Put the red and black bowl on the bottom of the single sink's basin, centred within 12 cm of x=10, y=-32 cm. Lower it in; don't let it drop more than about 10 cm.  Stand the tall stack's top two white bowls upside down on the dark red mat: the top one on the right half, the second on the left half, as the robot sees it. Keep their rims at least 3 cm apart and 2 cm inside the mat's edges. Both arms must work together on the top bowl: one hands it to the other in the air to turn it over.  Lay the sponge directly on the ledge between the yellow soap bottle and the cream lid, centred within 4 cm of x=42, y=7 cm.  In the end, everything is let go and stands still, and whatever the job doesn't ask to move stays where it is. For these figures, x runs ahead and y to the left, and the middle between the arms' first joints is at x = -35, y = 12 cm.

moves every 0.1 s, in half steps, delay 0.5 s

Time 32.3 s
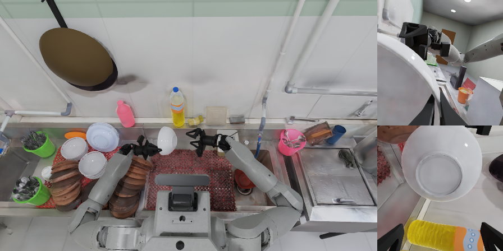C555 R492762407408528529475404514087e615779319 L455765392597476490484478404006e362790298

R474498499504496504500
R480500501
R482504503
R482504503
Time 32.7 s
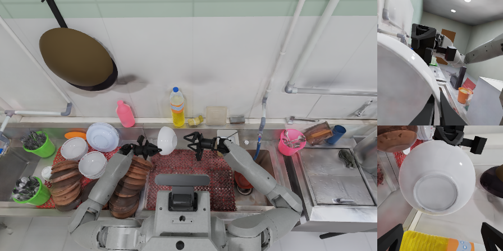C555 R487762402406523525478403507087e614782317 L455765392597476490484478404006e362790298

R484502503
R484502505
R486502503
R492502504
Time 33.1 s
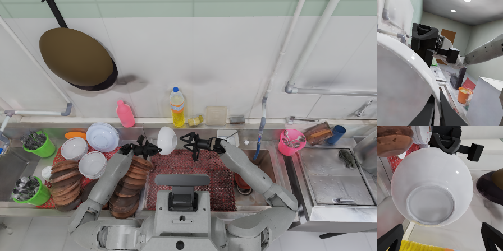C555 R483762402405521523480402504087e611784319 L455765392597476490484478404006e362790298

hold
hold
hold
hold
